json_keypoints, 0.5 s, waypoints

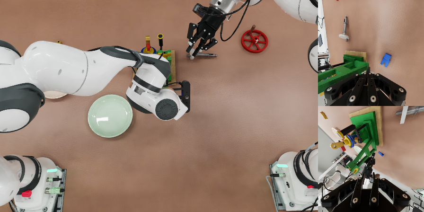R 441 -113 219, -68 55 -49, -24 -79 -57, 30. L 346 -4 60, 53 -1 -85, -85 0 -53, 0. Camera -66 13 1039, 33 1 -94, -2 -100 -2
{"right": {"points": [522.7, -178.9, 277.1, 447.3, -92.9, 232.9, 435.5, -132.2, 204.7]}, "left": {"points": [282.5, -3.2, 161.3, 337.6, -4.0, 54.2, 354.6, -4.0, 64.9]}}

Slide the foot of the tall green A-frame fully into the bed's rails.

{"right": {"points": [522.7, -178.9, 277.1, 447.3, -93.2, 232.7, 435.6, -132.0, 204.9]}, "left": {"points": [294.4, -2.5, 161.6, 349.3, -3.0, 54.4, 366.4, -3.1, 65.1]}}
